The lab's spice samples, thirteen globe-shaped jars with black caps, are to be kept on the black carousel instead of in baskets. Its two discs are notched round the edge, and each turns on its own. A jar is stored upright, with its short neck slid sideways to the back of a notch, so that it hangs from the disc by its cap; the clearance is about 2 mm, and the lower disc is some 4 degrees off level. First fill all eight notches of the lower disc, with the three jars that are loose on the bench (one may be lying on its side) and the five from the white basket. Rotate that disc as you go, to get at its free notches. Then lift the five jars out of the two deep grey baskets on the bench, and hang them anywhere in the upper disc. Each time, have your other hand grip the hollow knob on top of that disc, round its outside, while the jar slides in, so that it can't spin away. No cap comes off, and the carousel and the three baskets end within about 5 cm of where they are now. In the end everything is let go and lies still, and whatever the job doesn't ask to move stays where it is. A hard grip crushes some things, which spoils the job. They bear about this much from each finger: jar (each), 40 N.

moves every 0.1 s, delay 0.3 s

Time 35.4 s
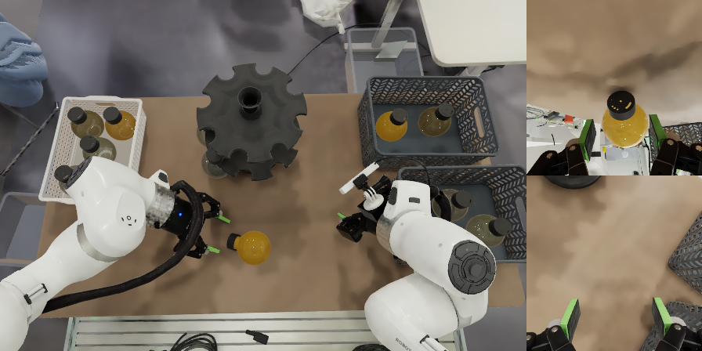C572 R554692297481587546578485561085e602578177 L478703278562575480532499595064e405584201

L509514499
L507509499
L505506500
L505507500
L503504500500500500468
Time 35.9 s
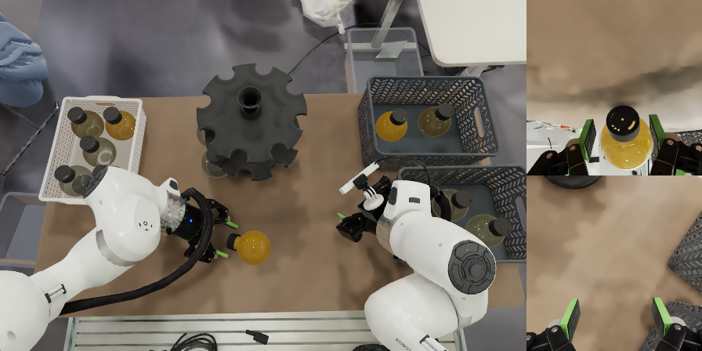C572 R554692297481587546578485561085e602578177 L482711276563575480531500595064e406586206

L502501501500500499468
L501500501500500499471
L501500501500500500480
L500501500500500500489
L500501500500500500491
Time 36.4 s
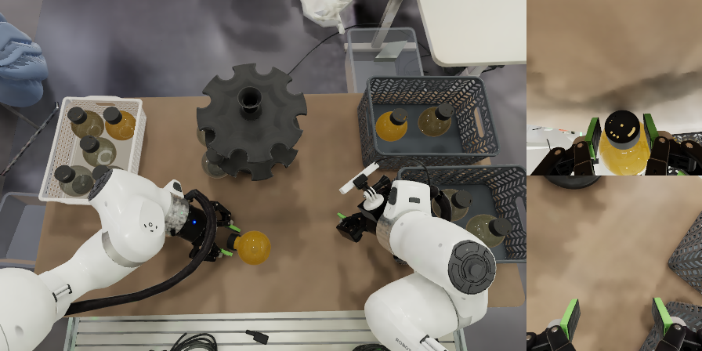C572 R554692297481587546578485561085e602578177 L483713276563575480531500595048e407587207

L500490502502501502491
L499480504504503504491
L498477510509505508490
L497485513512506510490
L497492515513506512490
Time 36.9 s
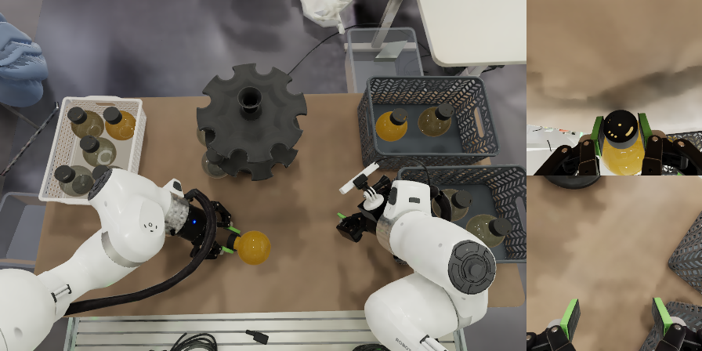C572 R554692297481587546578485561085e602578177 L483711277562576481532498595041e407586206

L498491514513507512490
L498488514514507512490
L498489514514507511490
L499491513514506512490
L498491513514506512490
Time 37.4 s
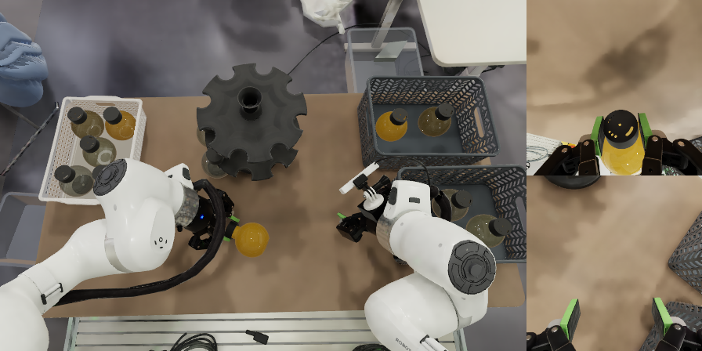C572 R554692297481587546578485561085e602578177 L482703284545589493545485588041e408584198

L499490512514506512490
L499490511514506512490
L500491511514507512490
L501491511515507512490
L500492511515506511490
